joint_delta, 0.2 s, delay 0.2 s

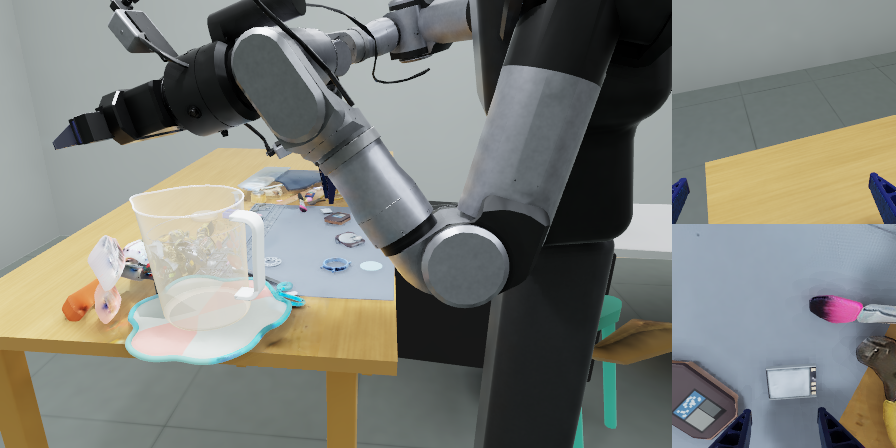R joints -73 -65 70 -104 -83 82 -59, 350 -233 39, 0 -2 -100, 44 -90 2, 38. L joints -23 12 11 -129 16 70 92, 534 221 240, 95 -14 -27, -15 -99 -2, 103. Camera 111 752 346, 21 -92 -34, -98 -22 0

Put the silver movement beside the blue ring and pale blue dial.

R447615514393531575862491
